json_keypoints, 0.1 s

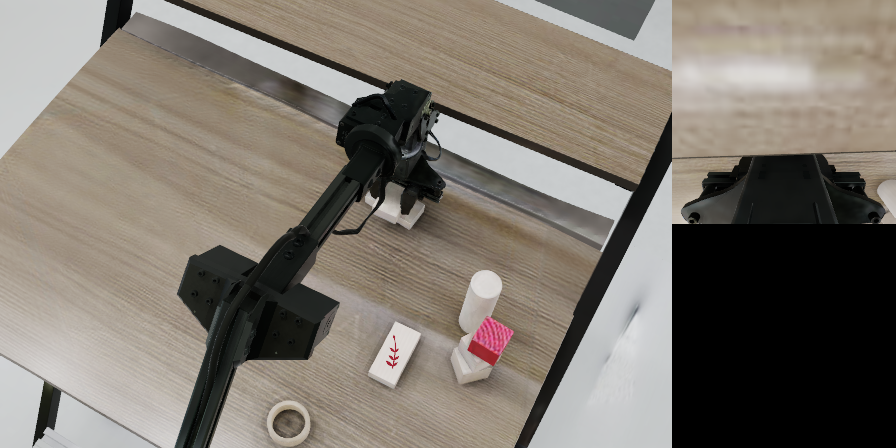R 453 12 41, -1 0 -100, 0 -100 0, 28. Camera 14 -162 841, 41 23 -88, 49 -87 0
{"arm": {"points": [454.1, 12.9, 161.0, 453.1, 36.4, 40.9, 453.3, -11.6, 41.1]}}

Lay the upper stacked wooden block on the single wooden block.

{"arm": {"points": [454.5, 14.2, 153.7, 454.5, 23.8, 33.6, 454.6, 3.8, 33.7]}}
